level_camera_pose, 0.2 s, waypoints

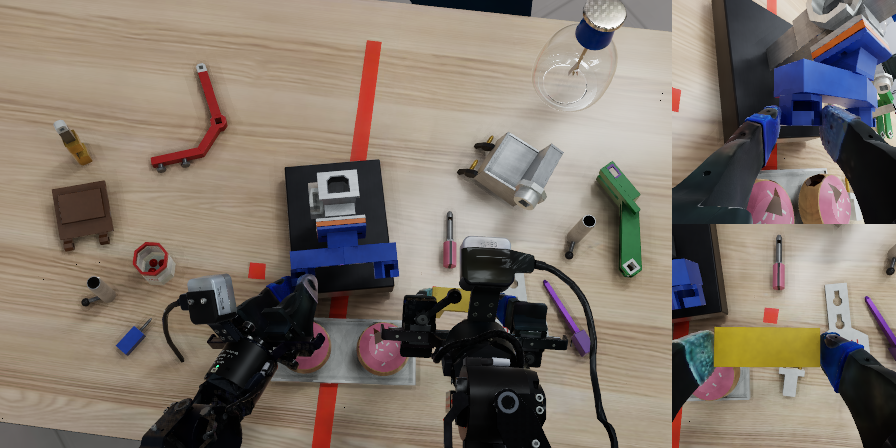R 128 769 182, 2 80 60, 100 2 -6, 62. L -39 814 212, 45 32 83, 72 -69 -12, 26. Camera 895, 0 95 32, 100 0 0
R532692295502580560600502494062 L490704303545532583572431488026

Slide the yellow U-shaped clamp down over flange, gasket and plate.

R525687301499579562600503498048 L490703303545532583572431487012
